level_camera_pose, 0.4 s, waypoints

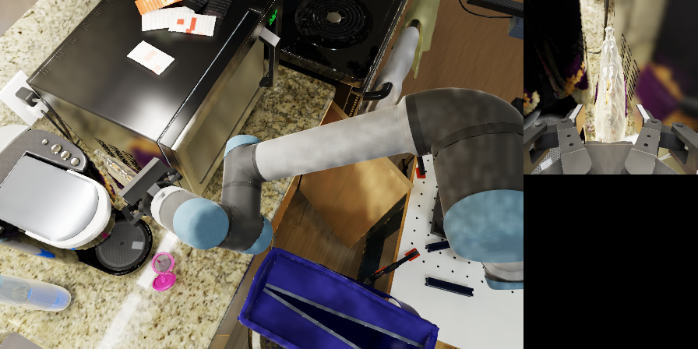R -262 729 289, -60 64 47, 61 0 79, 57. Camera 1310, 0 91 40, 100 0 0
R434682322440564547561500579057

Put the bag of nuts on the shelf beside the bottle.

R431685325439564547561500579053
